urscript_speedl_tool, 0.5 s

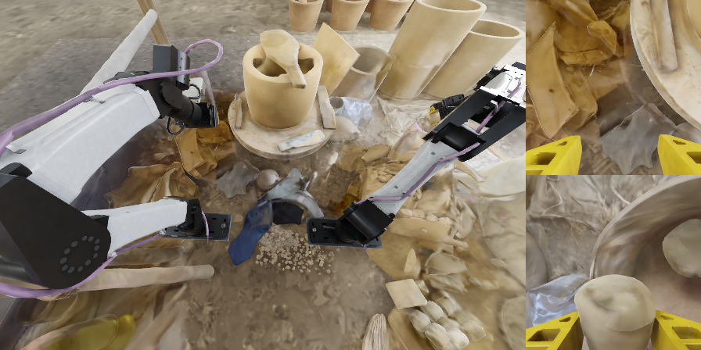R 654 512 505, 11 89 45, 16 43 -89, 41. L -200 386 400, 0 82 57, 100 -1 1, 50. Camera 737, -3 89 46, 100 3 0

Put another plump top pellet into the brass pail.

speedl(in_tool([-0.001, 0.009, 0.026, -0.01, -0.02, 0.00]), a=5) # right
rq_move(146) # right
speedl(in_tool([0.000, 0.000, 0.000, 0.00, 0.00, 0.00]), a=5) # left
rq_move(119) # left
